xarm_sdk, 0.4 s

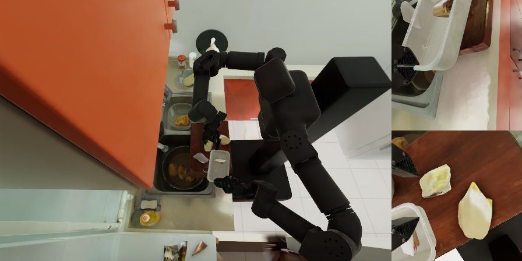R 277 58 111, -4 4 -100, -86 51 5, 63. L 255 263 80, 50 -32 -80, 8 94 -32, 2. Camera 370 481 1120, 1 -46 -89, -100 -1 0
right.set_servo_cartesian([276.8, 58.0, 110.6, 176.9, 0.9, -121.0])
right.set_gripper_position(499)
left.set_servo_cartesian([255.4, 262.9, 79.6, -158.1, 29.9, -173.3])
left.set_gripper_position(19)

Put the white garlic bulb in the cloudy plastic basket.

right.set_servo_cartesian([286.9, 44.8, 108.6, 176.0, 1.6, -108.5])
right.set_gripper_position(568)
left.set_servo_cartesian([255.6, 262.9, 79.7, -158.1, 29.9, -173.3])
left.set_gripper_position(0)
